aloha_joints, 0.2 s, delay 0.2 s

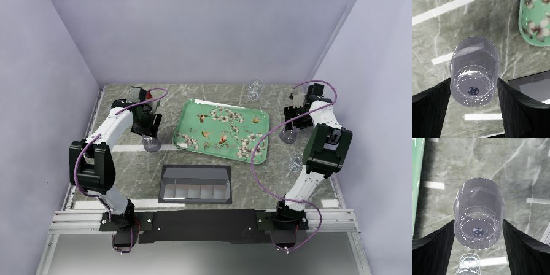R joints -18 109 85 -44 -10 -24, 400 -412 78, 39 6 -92, 15 -99 0, 61. L joints -9 95 75 -48 6 7, 345 242 108, 34 -15 -93, -30 -95 4, 59. Camera -178 6 948, 52 -1 -86, -1 -100 1
[-0.164, 1.665, 1.311, -0.845, 0.105, 0.127, 0.68, -0.309, 1.903, 1.480, -0.776, -0.182, -0.413, 0.70]

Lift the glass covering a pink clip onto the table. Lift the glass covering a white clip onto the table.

[-0.151, 1.638, 1.169, -0.697, 0.064, 0.148, 0.55, -0.310, 1.905, 1.475, -0.774, -0.179, -0.414, 0.58]
